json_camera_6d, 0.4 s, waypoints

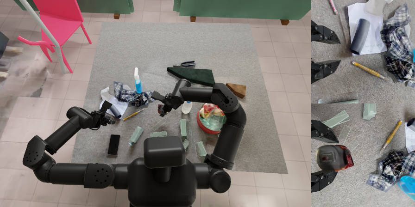R 58 46 1188, -20 30 93, 43 -83 36, 63. L -316 117 1197, 19 11 98, 86 47 -22, 42. Camera 1238, -2 -41 -91
{"right": {"position": [0.058, 0.046, 1.188], "rotation": [-0.883, -0.467, -0.034, 0.425, -0.830, 0.361], "gripper": 0.063}, "left": {"position": [-0.316, 0.117, 1.197], "rotation": [0.481, -0.877, 0.001, 0.856, 0.469, -0.217], "gripper": 0.042}}

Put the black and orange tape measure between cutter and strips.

{"right": {"position": [-0.030, 0.033, 1.243], "rotation": [-0.899, -0.430, -0.081, 0.374, -0.851, 0.370], "gripper": 0.041}, "left": {"position": [-0.316, 0.117, 1.197], "rotation": [0.481, -0.877, 0.001, 0.856, 0.470, -0.218], "gripper": 0.042}}
